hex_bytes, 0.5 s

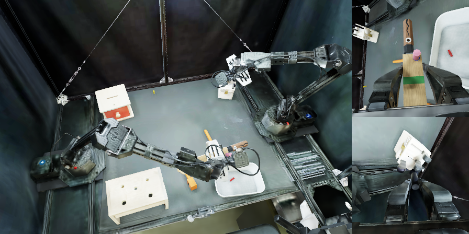R 293 725 811, 11 86 50, -46 -40 79, 14. L 173 774 409, 42 67 62, 26 56 -78, 42. Camera 905, -1 79 61, 100 1 0

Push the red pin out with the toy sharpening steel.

7FC8028A8800800800FFF800800800800800800964
